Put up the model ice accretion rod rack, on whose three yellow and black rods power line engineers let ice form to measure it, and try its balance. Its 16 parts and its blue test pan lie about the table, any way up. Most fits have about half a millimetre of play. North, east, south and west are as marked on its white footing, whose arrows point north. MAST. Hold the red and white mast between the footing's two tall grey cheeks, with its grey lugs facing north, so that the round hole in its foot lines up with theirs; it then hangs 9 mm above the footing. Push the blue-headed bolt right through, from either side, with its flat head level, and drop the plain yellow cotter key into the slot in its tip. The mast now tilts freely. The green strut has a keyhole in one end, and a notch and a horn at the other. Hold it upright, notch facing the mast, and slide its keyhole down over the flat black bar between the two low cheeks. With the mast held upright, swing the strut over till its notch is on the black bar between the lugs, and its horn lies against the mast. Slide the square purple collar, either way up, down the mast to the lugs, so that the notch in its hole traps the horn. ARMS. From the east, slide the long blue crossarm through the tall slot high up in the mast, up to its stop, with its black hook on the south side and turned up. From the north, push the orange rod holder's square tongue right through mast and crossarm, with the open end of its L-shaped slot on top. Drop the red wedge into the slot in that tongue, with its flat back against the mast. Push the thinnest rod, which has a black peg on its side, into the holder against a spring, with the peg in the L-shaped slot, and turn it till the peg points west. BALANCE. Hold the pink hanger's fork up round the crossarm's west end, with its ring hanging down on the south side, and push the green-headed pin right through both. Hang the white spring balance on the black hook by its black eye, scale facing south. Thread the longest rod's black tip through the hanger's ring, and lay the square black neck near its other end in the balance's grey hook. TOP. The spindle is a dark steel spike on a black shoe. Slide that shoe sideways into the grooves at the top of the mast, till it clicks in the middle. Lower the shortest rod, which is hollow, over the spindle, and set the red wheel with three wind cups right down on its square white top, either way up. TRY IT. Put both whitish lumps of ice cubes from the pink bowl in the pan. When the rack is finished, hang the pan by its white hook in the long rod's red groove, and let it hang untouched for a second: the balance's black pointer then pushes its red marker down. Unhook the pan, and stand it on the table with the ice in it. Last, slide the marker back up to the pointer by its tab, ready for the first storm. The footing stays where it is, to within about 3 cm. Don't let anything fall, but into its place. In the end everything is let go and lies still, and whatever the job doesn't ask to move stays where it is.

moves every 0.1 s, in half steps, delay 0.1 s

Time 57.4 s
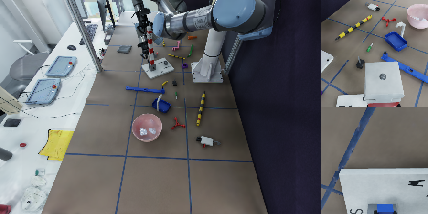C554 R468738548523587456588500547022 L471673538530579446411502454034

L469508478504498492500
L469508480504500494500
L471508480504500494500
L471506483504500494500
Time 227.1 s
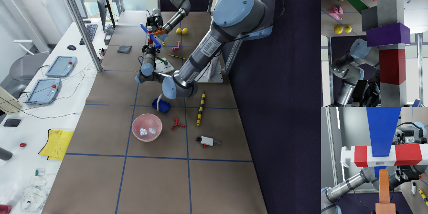C554 R495666547513500401503600501027 L478682535509500600400501509057

hold
hold
hold
hold
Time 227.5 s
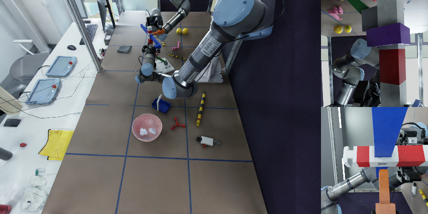C554 R495665547513500401501600500027 L478682535509500600400501509057

R498500498
R498500496
R496500494502500500490
R496500494
R496502494
R496502494
R494502494
R494502494
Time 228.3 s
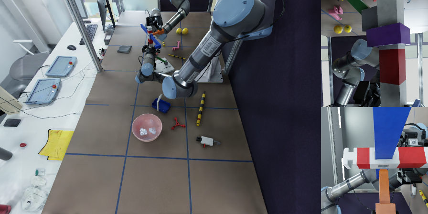C554 R494665546513500401501600500027 L478682535509500600400501509057

R494500494502502500490
R494500494
R494500494
R496500496
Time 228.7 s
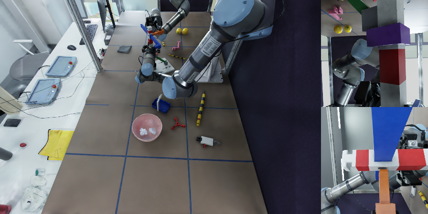C554 R493665546513501401501600501027 L478682535509500600400501509057

R496498496
R496498496
R494498496
R492500496
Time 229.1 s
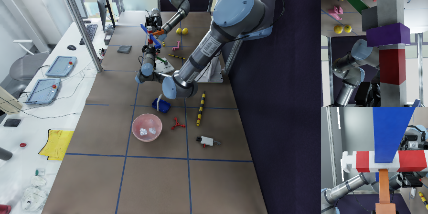C554 R493665545512501401501600501027 L478682535509500600400501509057

R492500496
R492500496
R494500496
R494500496
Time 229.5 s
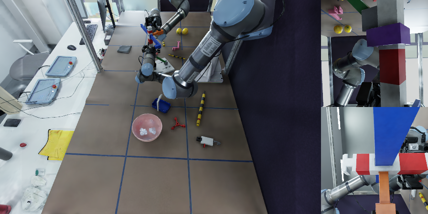C554 R492665545512501401501600501027 L478682535509500600400501509057

R494500496
R494500496
R494500496
R494502496
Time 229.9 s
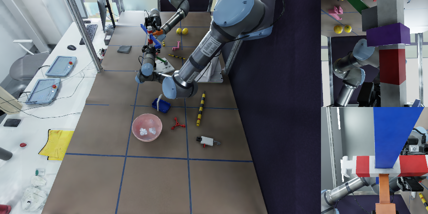C554 R491665544512501401501600501027 L478682535509500600400501509057

R494502496
R494502496
R494500496
R494500498
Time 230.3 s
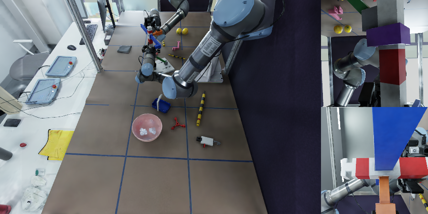C554 R490665544512501401501600501027 L478682535509500600400501509057

R494500498
R494500498
R494500496
R494500496
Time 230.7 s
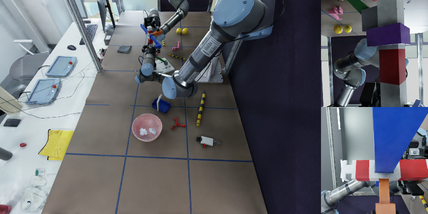C554 R490665543512501401501600501027 L478682535509500600400501509057

R496500498
hold
hold
hold
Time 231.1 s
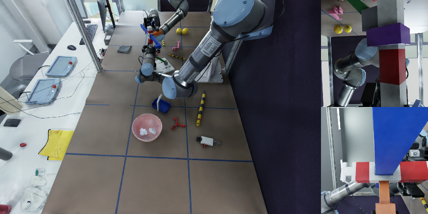C554 R489665543512501401501600501027 L478682535509500600400501509057

hold
R500500500500500500518
R500500500500500500518
R500500500500500500518
R500500500500500500518
